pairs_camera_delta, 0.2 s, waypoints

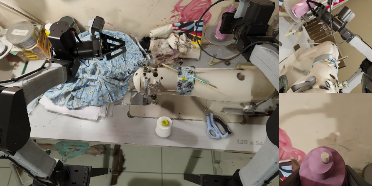R 349 -295 676, 6 -67 74, 100 4 -5, 47. L -60 -156 595, 99 -10 4, 4 4 -100, 87. Camera 723, -3 -38 -92

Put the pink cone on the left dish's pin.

R: position x=-1 y=+2 z=+12 rotation rx=+0.7 ry=-0.2 rz=-0.4 grip=-11 | L: position x=+1 y=+27 z=+21 rotation rx=-12.8 ry=+3.0 rz=+2.1 grip=-1
